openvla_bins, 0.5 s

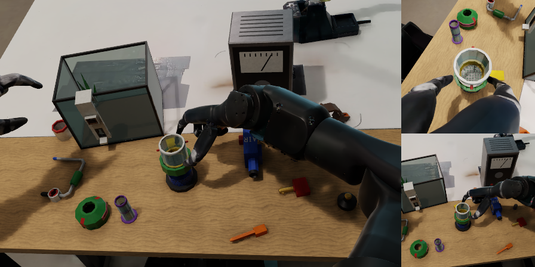R -34 36 789, -55 70 46, -32 -68 66, 51, tips -18 68 182, -20 140 190, -26 87 129, -44 91 126, -64 96 121. L -284 -47 687, 73 19 66, 48 -83 -29, 57, tips 9 86 159, 9 168 163, 19 114 109, 37 109 105, 54 114 103. Camera 710, -14 -63 -76

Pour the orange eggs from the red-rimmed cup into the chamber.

156 109 95 124 130 133 171 128 128 128 128 128 128 128 128 128 128 128 128 128 128 128 115 125 163 86 127 99 196 128 128 128 128 128 128 128 128 128 128 128 128 128 128 128
